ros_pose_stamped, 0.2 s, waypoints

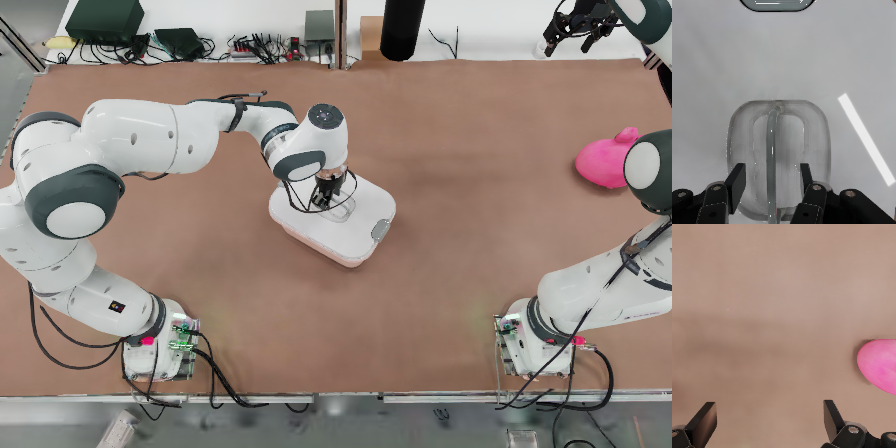R 566 -533 450, -7 -1 -100, 14 -99 0, 86. L 308 35 186, 1 -1 -100, 85 -52 1, 47. Camera -201 23 1144, 41 0 -91, 0 -100 0
right_pose: {position: {x: 0.5660, y: -0.5329, z: 0.4504}, orientation: {x: 0.997, y: 0.072, z: -0.034, w: 0.001}}
right_gripper: {position: 0.0856}
left_pose: {position: {x: 0.3077, y: 0.0354, z: 0.1864}, orientation: {x: 0.873, y: 0.488, z: 0.001, w: 0.005}}
left_gripper: {position: 0.0466}

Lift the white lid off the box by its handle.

left_gripper: {position: 0.0069}
